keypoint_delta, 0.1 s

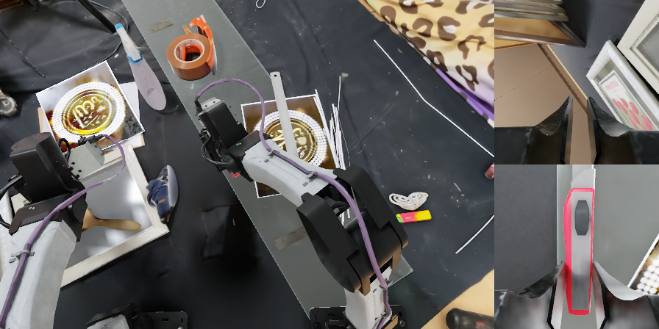R -56 740 316, -30 82 48, 85 0 53, 29. L -446 595 203, -69 55 47, 32 82 -48, 15. Camera 762, 0 93 37, 100 0 0

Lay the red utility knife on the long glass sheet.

R500502505519490530471489499 L500500500502503498499496502
